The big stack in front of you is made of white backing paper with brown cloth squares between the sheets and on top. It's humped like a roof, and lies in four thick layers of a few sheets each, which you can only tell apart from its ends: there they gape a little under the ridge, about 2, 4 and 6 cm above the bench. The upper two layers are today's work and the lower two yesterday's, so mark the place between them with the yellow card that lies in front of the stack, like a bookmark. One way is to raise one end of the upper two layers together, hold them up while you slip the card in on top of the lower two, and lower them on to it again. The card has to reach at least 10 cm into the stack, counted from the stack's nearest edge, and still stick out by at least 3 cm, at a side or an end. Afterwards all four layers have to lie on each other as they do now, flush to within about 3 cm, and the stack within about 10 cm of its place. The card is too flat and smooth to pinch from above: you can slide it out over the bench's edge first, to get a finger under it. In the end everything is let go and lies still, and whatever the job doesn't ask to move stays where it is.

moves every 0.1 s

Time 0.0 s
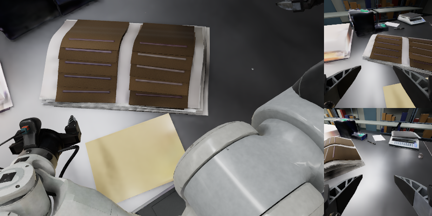C566 R597645414433558546557500582080e639632310 L429645304483561578598502520080e509635232

R496502497503498500470 L504502495500502503500
R493503494506495499470 L508504490499504506500
R484508487513490499483 L517509478499507513500e529492473
R478511482519486498500 L524512470498510519500e543486464
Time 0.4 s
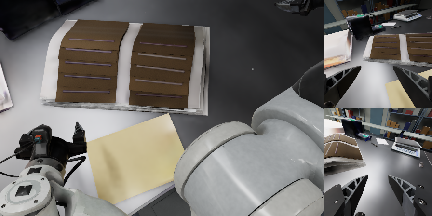C566 R594645412430553547549488586051e637633306 L432646301481558579598514513080e515634228

R471517474522483498500e495498466 L533521457496512522500
R468519471526481497500e496496467 L538521453496514525500
R468522467526480497500 L541522452496514525500e564471477
R468521468526480497500 L542520454497514526500e559469484
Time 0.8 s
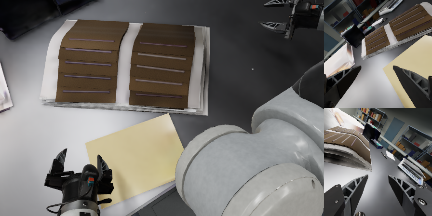C566 R580651401418538544523451584051e634633294 L446653284477553582586551492080e539626218

R468520470526480497500 L547521459496513524500
R468519471527479497500 L550521464496512523500
R468519471527479497500 L554518471497512522500
R467518473527480498500 L555518473498512521500
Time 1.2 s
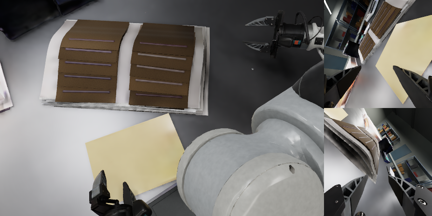C566 R565660387407526527492416554051e632633292 L467661269473547584555579474080e562613219

R465516474527480499500 L560518476498513520500e512416443
R466515473527479498500 L575520474497519526500e512422456
R470520466530476494500e556477536 L589519473498522528500e511426464
R469522461531474494500e539483535 L600517474499526530500e507429468
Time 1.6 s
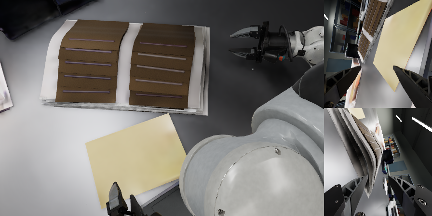C566 R555663383404521518485405529051e640631297 L472666263467547582541585468080e565601210

R474517465525478496500e528486532 L599512480500527526500e503438473
R482512473518483497500e522488529 L597507486501527522500e502449479
R495506490507492498500 L583502492502523514500e501462486
R501502500 L560499496503517506500e500476492
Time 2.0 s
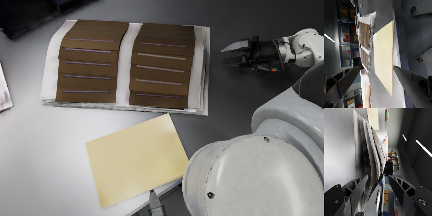C566 R548668373402522503478402501051e648626306 L495669258475540588511591461080e566587204

L525501497501506500500
L503500499
hold
hold
R497502501 L500506500
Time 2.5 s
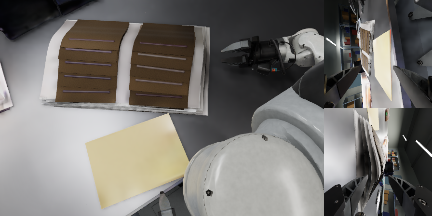C566 R548668373403522502478402501051e648626307 L498670258477540589510592461080e565586203

R495503502 L499511500502500500500
R490505504500502500500e504497513 L498523502505500501500
R486508505e505497517 L497533502507500502500
R485510503 L495540504508500501500
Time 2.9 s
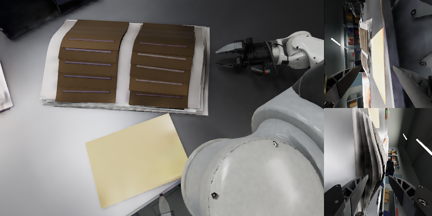C566 R544671374403522504478403501051e648626311 L497680258476533591508594468080e559595203

R482507506501501499500 L493545506508501501500
R481504505 L490538514507501501500
R481501503e497501514 L488530521505500501500
R483500503e499499516 L486518528503500501500
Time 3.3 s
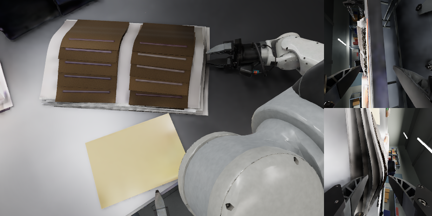C566 R536673375403522505478403501051e645628314 L493694263476525594506597476080e549610206

R486500503 L485511532
R485499504 L487507527
R484499502 L490506522
R488499502 L495507511
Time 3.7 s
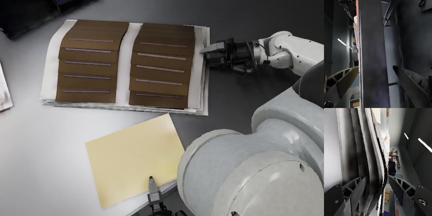C566 R531673376403523505477403501051e643630317 L489697273476524594506597477080e547616209

R491499501e499500508 L499507504e492504500
R494500501499501501474e502498508 L505508494e493500496
R498502500500500500474 L510508487
R500500501500500500486 L514508479
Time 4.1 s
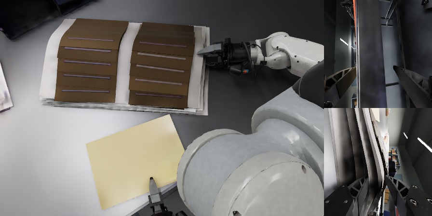C566 R529673376403522505478402502036e642629319 L490697271475521595505598479082e545616208

R500500501500500500489 L517507475
R500500501500500500489 L518507474
R500499501500500500490 L518507475497501499500
L514502480
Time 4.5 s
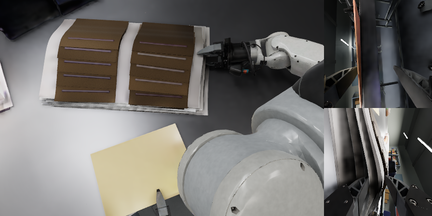C566 R529673376403522505478402502035e642629319 L494698263475521595504598479082e545614207

L512498485498500498500
L507491492
L503484497e503484489
Re503497505 L500481500502500501460e501486489
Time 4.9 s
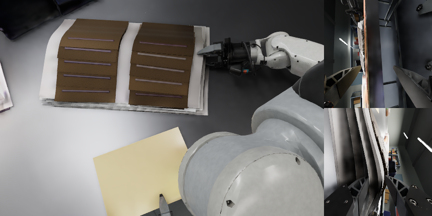C566 R529673376403522505478403502035e642629319 L497694260475523594506597478081e547609203

Re503497505 L503483502503501501460
L501486503504500501460
L500489502504500501460
L500493501502500500464
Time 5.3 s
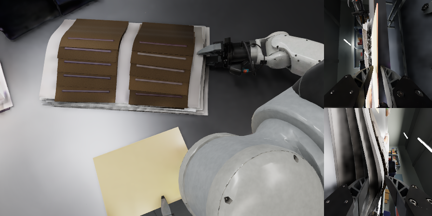C566 R529673377403522505478403502035e643629320 L497688260476518595504598483012e548607202

L500495501501500500482
L501498500500500500494
L501500500500500500494
L500501500500500500495e496499497
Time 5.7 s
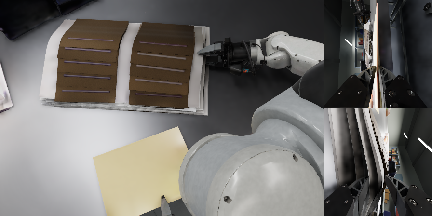C566 R529673377403522505478402502035e643629320 L497687261475516596504599484006e548606202

Le496499497
L501502499
L502502499
L502502499
L501502499
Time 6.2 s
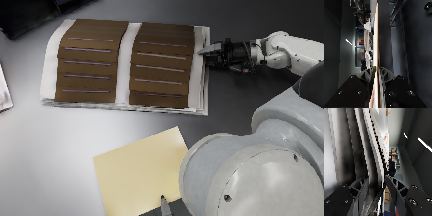C566 R529673377403522505478402502035e643629321 L497687261475516596504599484006e547606201

L501502499
hold
hold
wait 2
R500499500 L500496500
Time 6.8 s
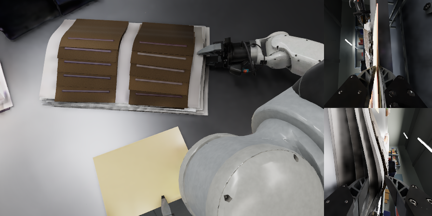C566 R529673377403522505478402502035e643629321 L498687261476517596504599484006e547605201

R500497500 L500491500
R499488500 L499481500
R498479500 L498472501
R496467499 L497465506503505502495
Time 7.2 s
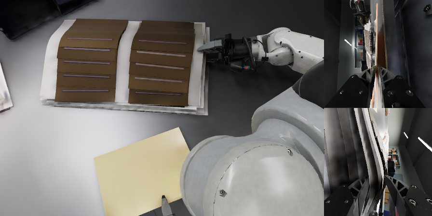C566 R528669377403523506477403502034e644628320 L498681261476518595505598483004e550601199

R494460499 L496461511504510502500e489479485
R492454499 L492462519506517504500e473487483
R491451499501499501491 L492465525507522505500
R490454499501499501492 L491470527508522505498
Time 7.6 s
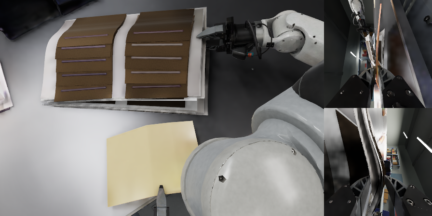C566 R526652377403523505477403502030e647626321 L496669267498513599498599487003e540595193

R490459499501499501493 L491474525508520505498
R492469500501500501494 L493482519506514504498
R495478500501500501495 L495486513505509503498
R497488500501500501505 L498491507503504501498e485499498
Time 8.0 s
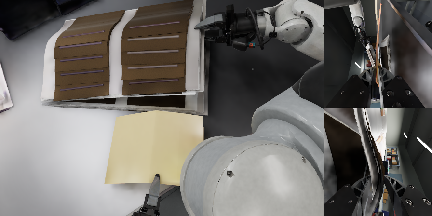C566 R523641377403524505476403502028e647625323 L494662274519507598490599495003e528597191

R498492501 L499494504e491498498
R499495501 L501495502
R499495501 L499495502
R499495500 L499495503
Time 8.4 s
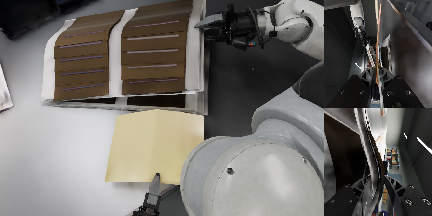C566 R523640377403524506476403502028e647625323 L494662274520506598490599495003e526597191

R499496500 L499496502
R500497500 L499497501
R500498500
hold
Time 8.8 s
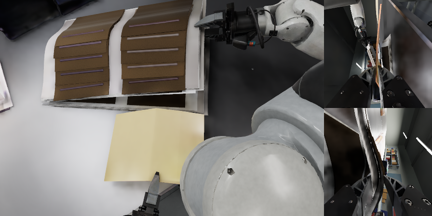C566 R523639377403523506477403501028e647625323 L494661275520505598490599497003e526597191

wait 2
L500500506
L501500512
L502500525
L503500536
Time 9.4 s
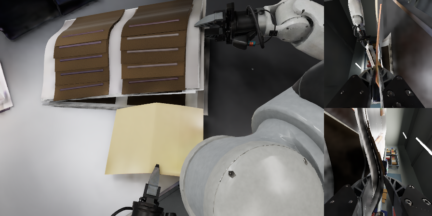C566 R522639377403523506477403501028e647625323 L494661279520506598490599496003e527598191

L504500546501500499498
L505502552500500498498e498522512
L505504554500500497498e496525514
L506506553499501496498
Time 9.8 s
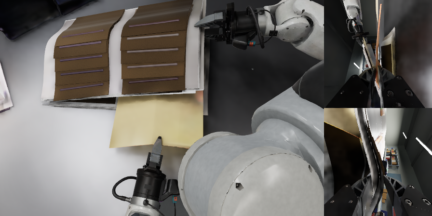C566 R522639377403523506477403501028e647625323 L495664302519508598494600494003e527608197

L505508548499500496498
L504508545499500497498
L503510535498500498498e492519515
L502510528498500499498e490514512
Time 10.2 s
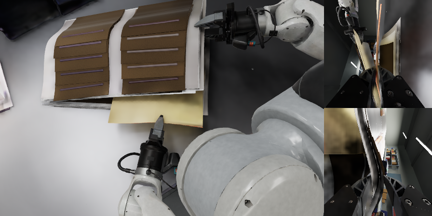C566 R522639377403523506477403501028e647625323 L496667317519509598498600491003e526617204

L503512519496501500540
L502509514497500500540
L502510508493500501533
L502512504489500502513
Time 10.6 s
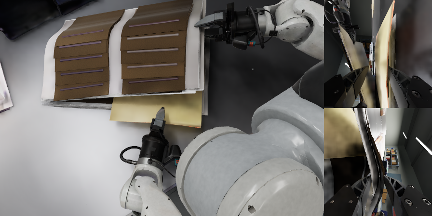C566 R522639377403523506477403501028e647625323 L497673323519519596496598481044e526620207

L501511504486500503500e499496496
L501515503482500504500e497497496
L502513500483501504500
L502510498486501503500
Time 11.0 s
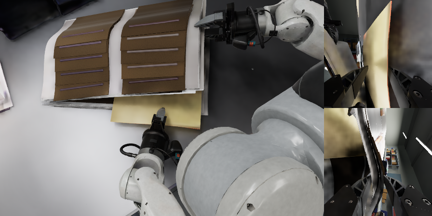C566 R522639377403523506477403501028e647625323 L497679323518543588491590457045e526619205

R501504500 L499507491491500502500
R503509500 L498503487495500501500
R506521500 L497500480497500500500e492485485
R509530500 L496495478e490480482
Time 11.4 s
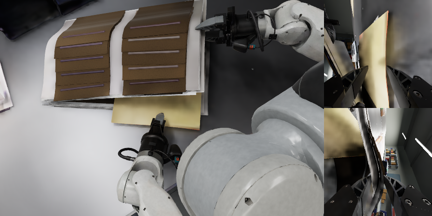C566 R524644377403522505478402500028e647625322 L496679318517549586490587452045e525615202

R511540500499500499507 L496489474
R511544499 L496481474
R510546499 L496477476
R509544500 L497476478e496470482
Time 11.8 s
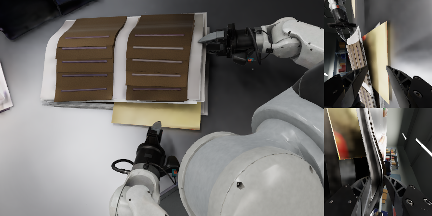C566 R528659376402521505479402500030e646627320 L494671309517549586491587452045e525606195

R507539500 L498483484e492475485
R505533501 L500491489
R503525501 L500496495
R502519501 L500499498
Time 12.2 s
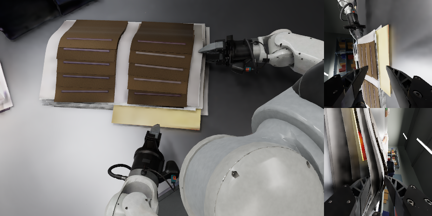C566 R529670376402521505479402501031e644628320 L493667305517549585490587452045e523600192

R502513501
R501510501 Le492495497
R501508501 Le492495497
R501506501 L502501499
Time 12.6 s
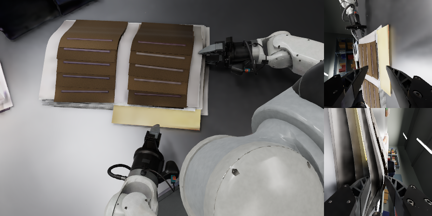C566 R529672376402521505479402501031e644628320 L493667305517549585490587452045e522599191

R501505500 L501501499
R501505500
R501505500
R501504500
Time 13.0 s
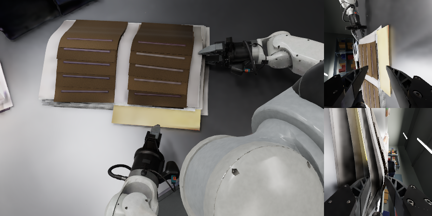C566 R529672376403522505478402501031e644628320 L493667305517550585490587451045e522598191

R501503500
R501503500
R501502500
hold
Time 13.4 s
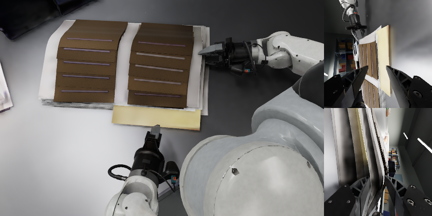C566 R530673377403522505478402501031e644628320 L493667305517550585490587451045e522598191

hold
hold
R500500500500500500516
R500500500500500500516
R501498500499500500510
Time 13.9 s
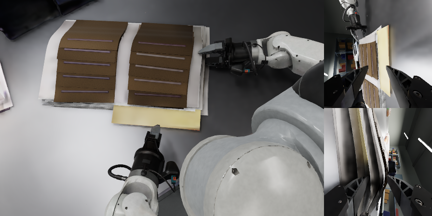C566 R530673377403523505477403501045e644628320 L493667305517550585490587451045e522598191

R501498500
R507497499
R511497499
R520497498
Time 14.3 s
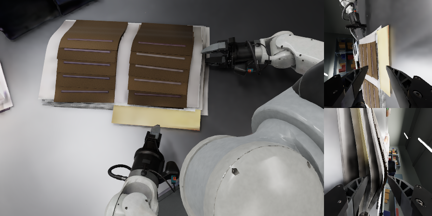C566 R532672376403523505477403501046e645627320 L493667305517550585490587451045e522598191

R525495498
R531491497
R534486496
R534483495e530470500
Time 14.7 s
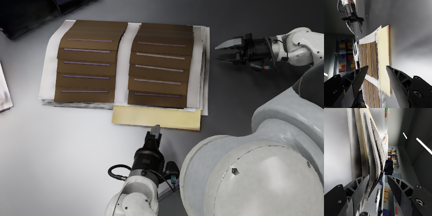C566 R545667376403522506478402501046e655620318 L493667305517550585490587451045e522598191

R531483494e528469501
R523488495
R515493496
R507497497
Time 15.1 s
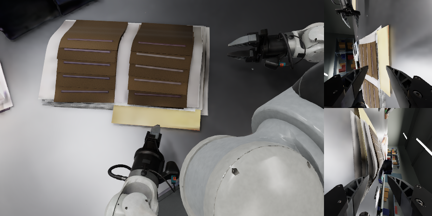C566 R553662375403523505477403501046e662612318 L493667305517550585490587451045e522598191

R502499498
hold
hold
hold
hold
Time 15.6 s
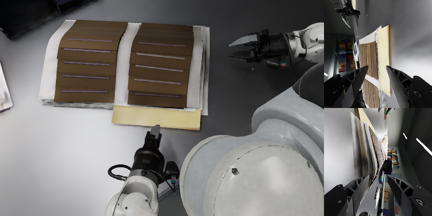C566 R553662375403523505477403501046e662611318 L493667305517550585490587451045e522598191

hold
hold
hold
hold
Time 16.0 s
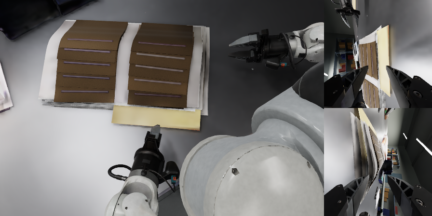C566 R553662375403523505477403502046e662611318 L493667305517550585490587451045e522598191

hold
hold
hold
hold
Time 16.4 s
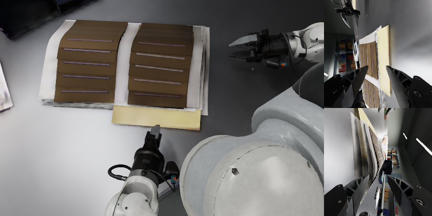C566 R553662375403523505477403502046e662611318 L493667305517550585490587451045e522598191

hold
hold
hold
hold
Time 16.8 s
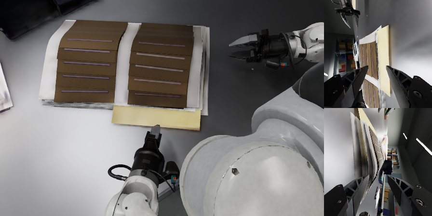C566 R553662375403523505477403502046e662611318 L493667305517550585490587451045e522598191

done
